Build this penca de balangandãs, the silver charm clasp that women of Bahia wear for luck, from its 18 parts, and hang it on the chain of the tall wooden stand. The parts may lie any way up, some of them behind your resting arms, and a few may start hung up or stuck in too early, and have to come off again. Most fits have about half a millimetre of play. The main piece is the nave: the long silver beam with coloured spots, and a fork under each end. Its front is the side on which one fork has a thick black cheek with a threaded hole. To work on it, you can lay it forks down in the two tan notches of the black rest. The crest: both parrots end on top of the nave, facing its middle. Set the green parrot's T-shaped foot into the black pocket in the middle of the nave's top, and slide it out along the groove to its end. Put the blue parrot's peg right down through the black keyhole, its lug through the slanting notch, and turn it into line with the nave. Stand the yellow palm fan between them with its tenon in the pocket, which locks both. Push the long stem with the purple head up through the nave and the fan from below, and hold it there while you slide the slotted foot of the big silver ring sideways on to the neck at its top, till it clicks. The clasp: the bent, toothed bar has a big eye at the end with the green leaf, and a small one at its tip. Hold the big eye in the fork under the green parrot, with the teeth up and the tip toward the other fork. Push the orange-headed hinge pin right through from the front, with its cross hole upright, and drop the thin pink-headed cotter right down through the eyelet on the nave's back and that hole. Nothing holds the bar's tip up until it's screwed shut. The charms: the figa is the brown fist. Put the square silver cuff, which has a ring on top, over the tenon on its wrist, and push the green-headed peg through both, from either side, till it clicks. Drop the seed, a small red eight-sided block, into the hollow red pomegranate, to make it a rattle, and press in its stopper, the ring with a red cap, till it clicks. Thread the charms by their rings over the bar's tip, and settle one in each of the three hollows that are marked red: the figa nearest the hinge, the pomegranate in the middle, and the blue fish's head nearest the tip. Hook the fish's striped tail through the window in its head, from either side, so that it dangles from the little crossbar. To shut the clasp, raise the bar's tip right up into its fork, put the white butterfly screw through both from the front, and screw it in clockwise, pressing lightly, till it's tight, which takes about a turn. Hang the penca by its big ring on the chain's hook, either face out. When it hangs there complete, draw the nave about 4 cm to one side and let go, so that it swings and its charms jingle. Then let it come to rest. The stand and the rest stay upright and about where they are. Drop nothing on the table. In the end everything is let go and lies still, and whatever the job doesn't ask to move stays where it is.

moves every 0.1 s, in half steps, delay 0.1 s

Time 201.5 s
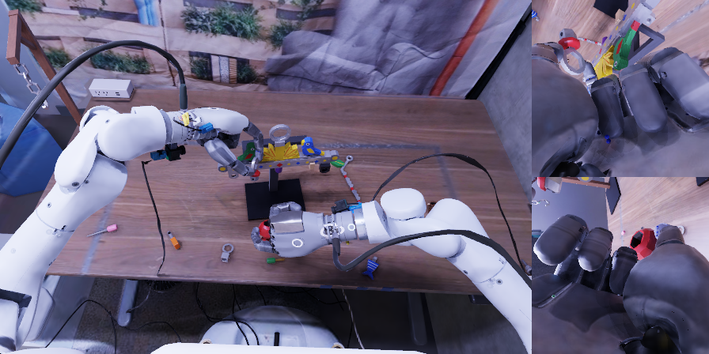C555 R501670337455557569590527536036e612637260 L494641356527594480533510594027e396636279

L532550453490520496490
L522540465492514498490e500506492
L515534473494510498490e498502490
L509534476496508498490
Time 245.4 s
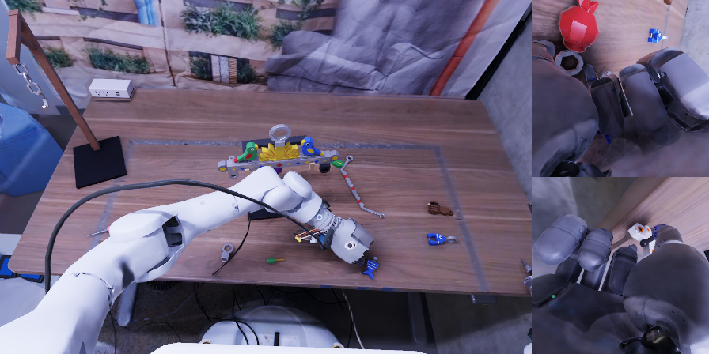C555 R671716322501575566400501499032e587653207 L557717346541571557584494446043e449634310

R502496508500500500487
R502498506500500500490
R502500506
R500500504500500500495
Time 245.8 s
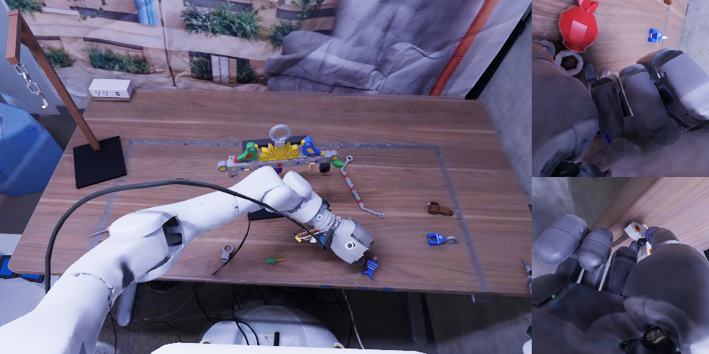C555 R671716323501575566400501499014e587653208 L557717346541571557584494446043e449634310

R500500504
R500500504498500500492
R500500502498500500494
R500500500500500500495
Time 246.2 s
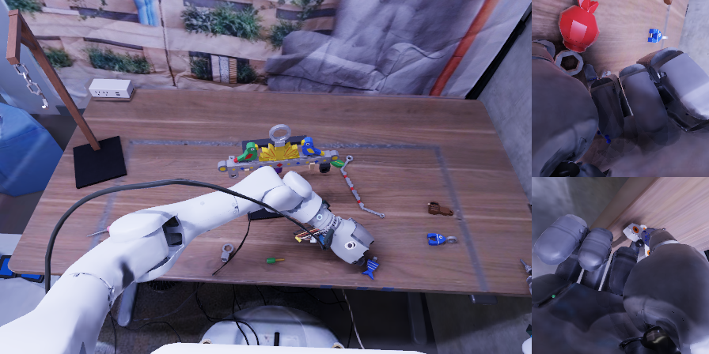C555 R672716324501576566400501500008e587654208 L557717346541571557584494446043e449634310

R500500500500500500495
R500500500500500500495
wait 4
L494488490
L487478481
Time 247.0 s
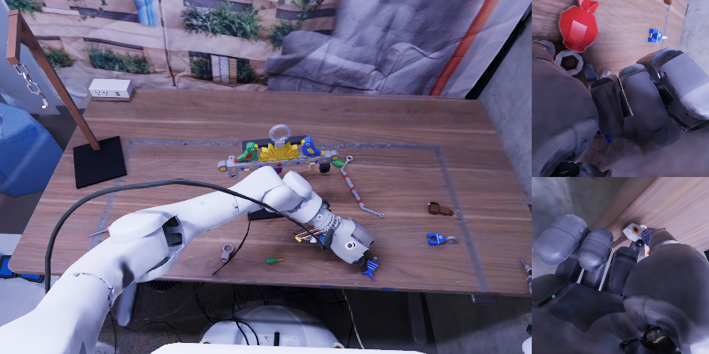C555 R671716324501576566400501500008e587654208 L557717346541571557584495446043e447635310

R500486500 L471464469498498498500
R500472500 L454460464498494498500
R502470500 L461472476
R500464500 L451490488496490500500
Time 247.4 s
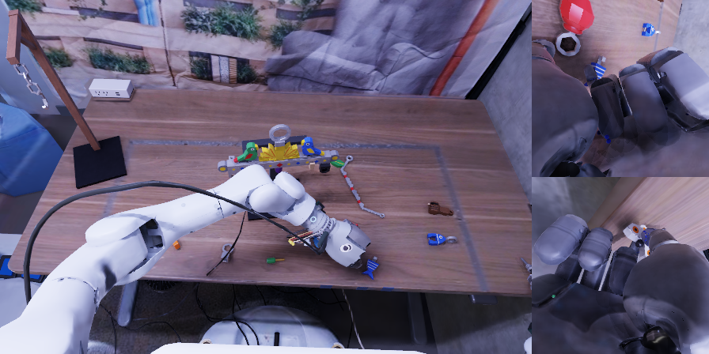C555 R671713324500576565400501499008e587653207 L552710341540571558585494448043e438635309

R494454500 L436498495492482502500
R492442502 L418502498492478502500
R494464502 L448502498494486500500
R472484507504504502495 L448504498494486500500
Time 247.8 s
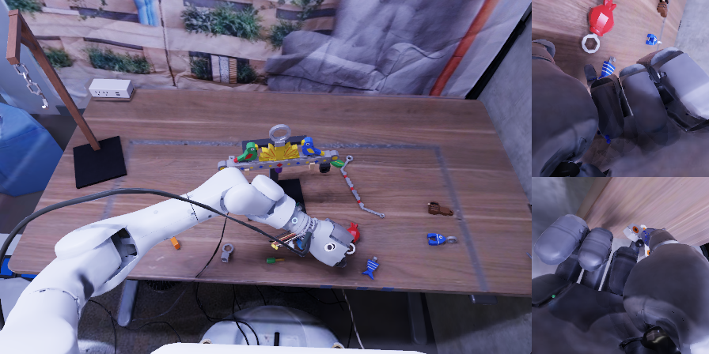C555 R670705325501576565400501499008e587652205 L540708341534573559590493458043e427637304

R448498510504506504495 L438500497492482500500
R427496521506506504495 L420502500492478502500
R451494518 L446504498496486502500
R449498518504502502495 L446504496494486500500
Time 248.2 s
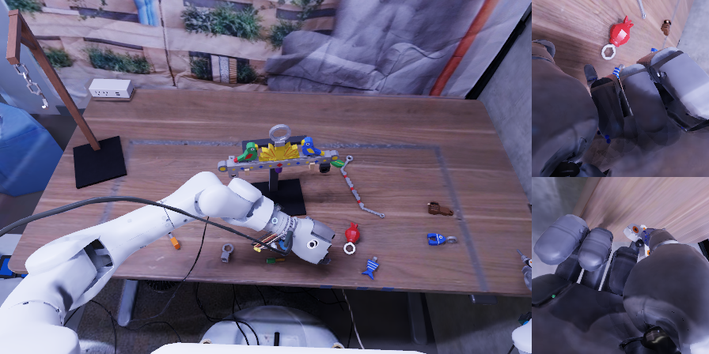C555 R661704327502574567400500503008e582654204 L529708341526576559595492469043e417638299

R441498519502504502495 L436500495492482500500
R421502526504504504495 L418504502492478502500e436484465
R447498520 L446504500496486502500e457486478
R447500518502502504495 L444504501496486502496
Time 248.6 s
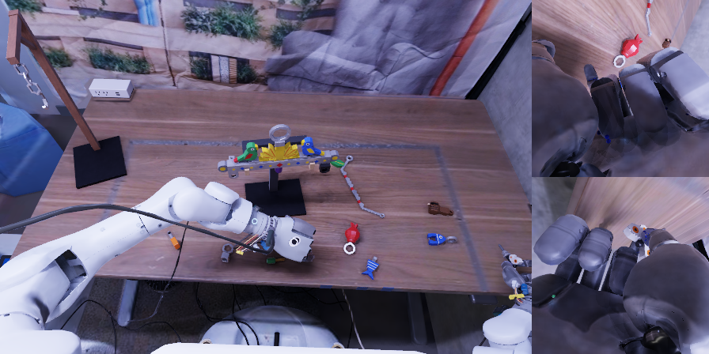C555 R650704330503573568400499506008e576657205 L518707342519578559598491480043e408637293

R441498519500504502495 L438500495492482500500
R421498528502504502495 L420502500492478502500
R447498520 L446504498494486502500
R447500518 L446504498494486500500
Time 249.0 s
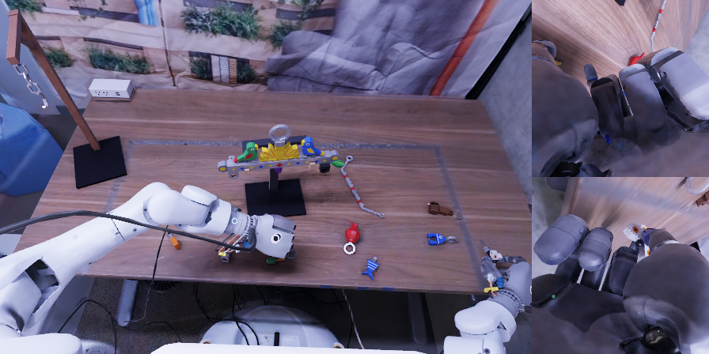C555 R639704333504573568400498509008e570659207 L506707342512581558599491492041e400634288

R441498519498502500495 L436500497494480500500
R421500526 L418504500492476502500
R445498523 L446506496494486502500
R447500518 L446506498494486502500
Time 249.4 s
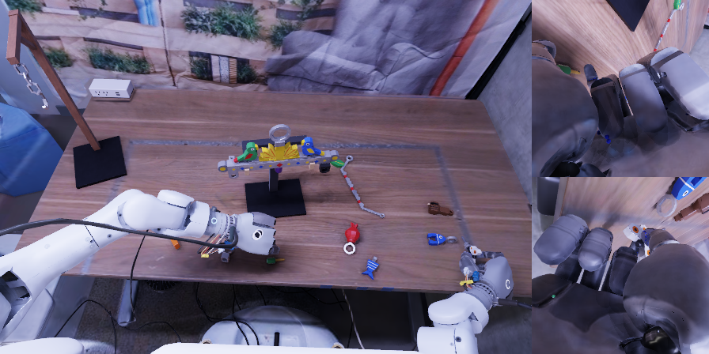C555 R628705336505574567400498510008e566661209 L495706343505583555599491505041e393630282

R441500517498500498495 L438500497494482500500
R421500526 L418502500492478502500
R445498521 L444504497494486502500
R447498520498498500495 L446504496494486502495
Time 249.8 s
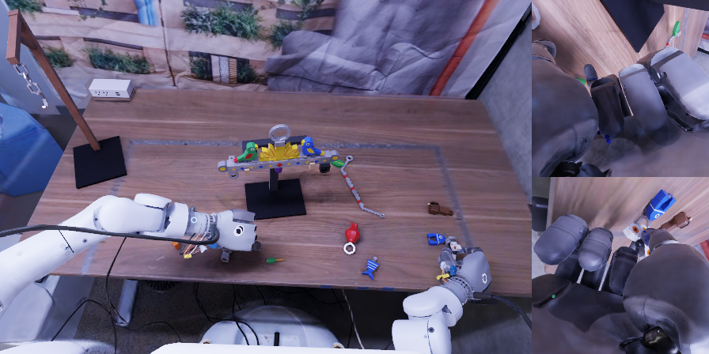C555 R617705339505574567400499510008e561662212 L483706343498585552598491517041e387625276

R441498519496498496495 L438500495492482500495
R421498528 L418504500492478504500
R445502519500498500495 L444506497496486504500
R455508514498498498495 L448504494494486502500
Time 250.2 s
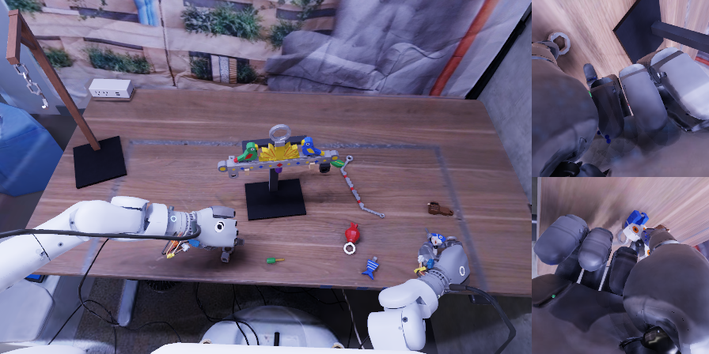C555 R606705342506575565400500509008e557663215 L471706344492587548595493529036e383619271

R456512512498498496495 L438500495492482500500e485476469
R445516517498496498495 L420502500492478502500e482470465
R462510512 L446506496494486502500
R484516507 L446506494494486502500
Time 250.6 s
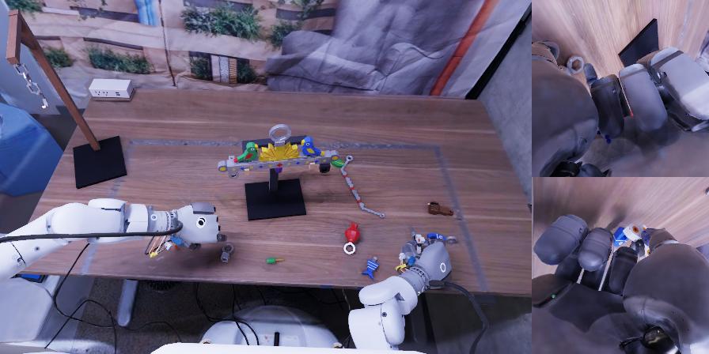C555 R597707344506576564400502507008e554663217 L460705344486589543591495540036e380613266

R498524502 L440502497492482500500
R500530500 L428504499492482502500
R502524500 L442504497494486502500
R502518500 L456510498496490502500e497502482
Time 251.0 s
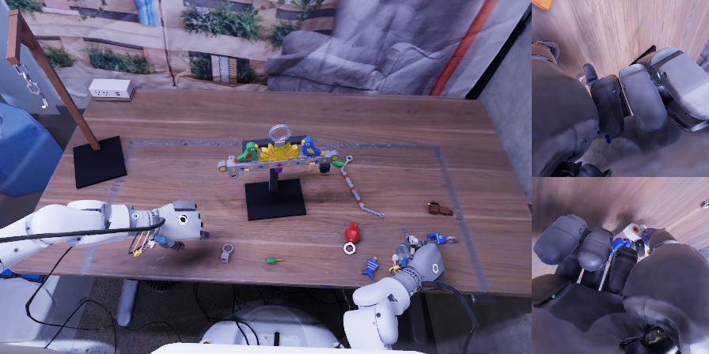C555 R596711345506576564400503506008e553664218 L450705345482591538586496550036e378608263

R504512500 L466516500496492502500e501518482
R504510500 L476520499496492500500
R504508500 L482518497496494500500
R502506500 L484514499
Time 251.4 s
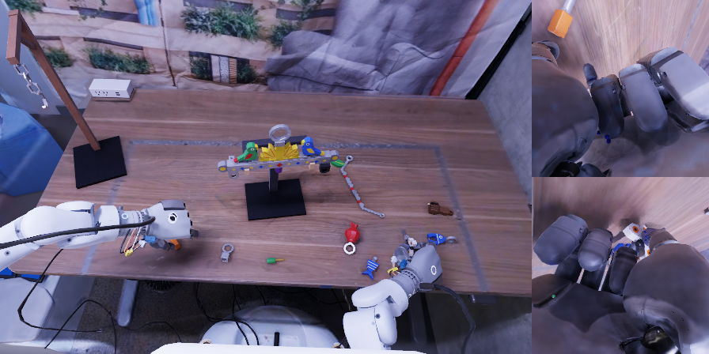C555 R596714345506576564400503506008e552664218 L443707345479591535584498555036e378609261

R502504500 L486510501e503524488
R502504502 L486510499498496500500e505532484
R502506502 L490510498498494500500
R502506500 L490512496
